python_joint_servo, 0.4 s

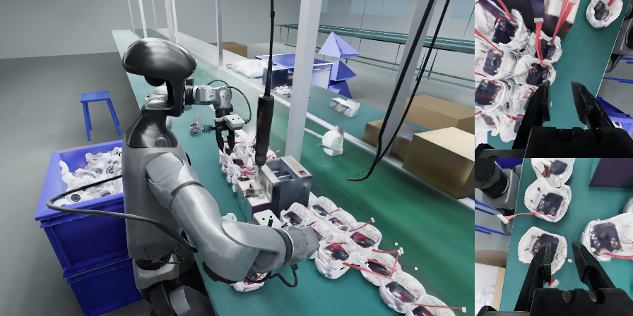R joints -33 -87 52 -9 34 -5 62, 172 -177 53, -17 57 -80, 99 12 -12, 31. L joints -80 95 -62 -15 -32 42 -80, 237 205 150, -3 -34 -94, -97 -22 11, 32. Camera -50 -572 583, 34 80 -50, 92 -39 0
right.servo_j([-0.571, -1.522, 0.909, -0.158, 0.600, -0.089, 1.077])
right.gripper.move(0.031)
left.servo_j([-1.391, 1.655, -1.075, -0.266, -0.561, 0.738, -1.399])
left.gripper.move(0.032)

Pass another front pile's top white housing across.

right.servo_j([-0.592, -1.596, 0.878, -0.203, 0.668, -0.075, 1.113])
right.gripper.move(0.032)
left.servo_j([-1.401, 1.626, -1.084, -0.203, -0.522, 0.733, -1.423])
